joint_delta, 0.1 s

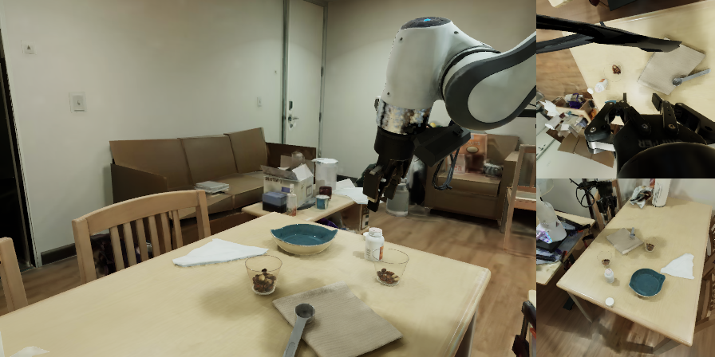R joints -7 -23 17 -153 -16 139 34, 432 21 246, 21 -27 -94, 23 95 -22, 59. Camera 231 750 459, 54 -81 -23, -83 -55 1

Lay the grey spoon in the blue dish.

R463631591594483484753501
